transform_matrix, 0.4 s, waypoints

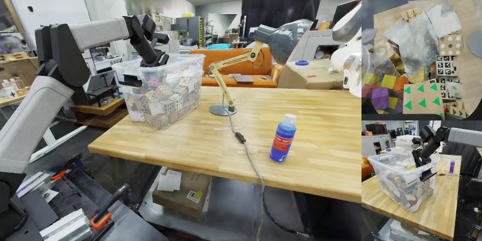R 592 93 219, 68 15 -72, 5 -99 -16, 54. Camera 68 -415 391, 71 52 -48, 56 -83 -6
matrix: 0.735 0.048 0.677 0.592 -0.077 -0.985 0.153 0.093 0.674 -0.164 -0.720 0.219; gripper: 0.054

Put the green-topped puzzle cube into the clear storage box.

matrix: 0.730 0.045 0.682 0.593 -0.077 -0.986 0.147 0.092 0.679 -0.160 -0.717 0.219; gripper: 0.069
